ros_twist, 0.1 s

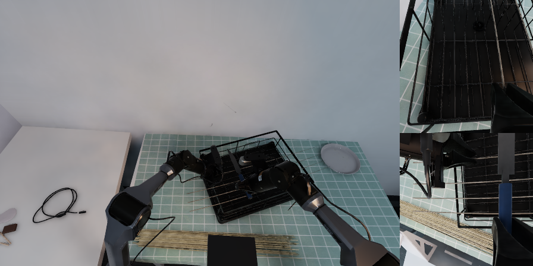R 280 -96 228, 23 29 -93, 29 -93 -22, 15. L 378 -1 137, 19 -64 -74, -95 -31 2, 9. Camera -50 53 925, 63 4 -77, 6 -100 0

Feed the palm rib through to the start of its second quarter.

right_twist: {linear: {x: 0.000, y: 0.000, z: 0.000}, angular: {x: 0.00, y: 0.00, z: 0.00}}
right_gripper: {position: 0.000}
left_twist: {linear: {x: 0.000, y: 0.000, z: 0.000}, angular: {x: 0.00, y: 0.00, z: 0.00}}
left_gripper: {position: 0.000}
